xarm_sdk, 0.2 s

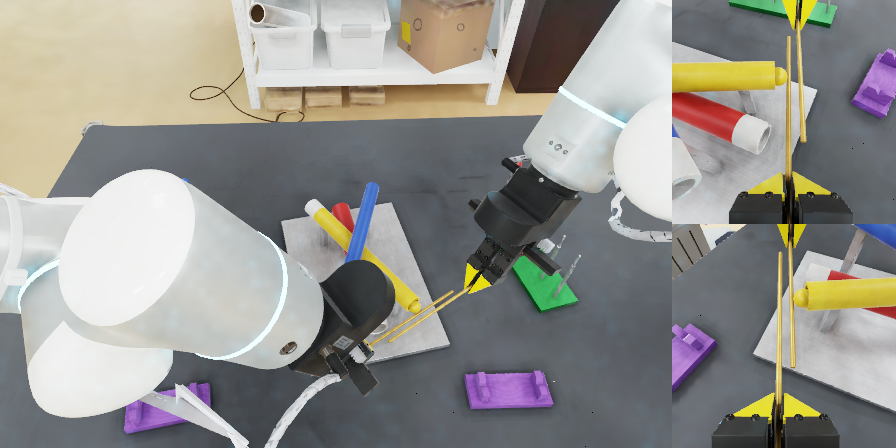R 534 -166 64, -25 41 -88, 84 55 2, 3. L 441 -7 64, 26 -39 -88, -84 -55 0, 4. Camera 183 23 592, 66 -1 -75, -2 -100 -1
right.set_servo_cartesian([533.6, -166.3, 64.4, 178.9, -28.4, 123.8])
right.set_gripper_position(34)
left.set_servo_cartesian([441.1, -6.7, 63.9, -179.8, -28.1, -56.9])
left.set_gripper_position(36)

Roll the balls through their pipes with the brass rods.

right.set_servo_cartesian([532.1, -166.1, 61.8, 178.8, -28.3, 123.9])
right.set_gripper_position(0)
left.set_servo_cartesian([442.3, -6.6, 59.5, -179.9, -28.1, -57.0])
left.set_gripper_position(0)
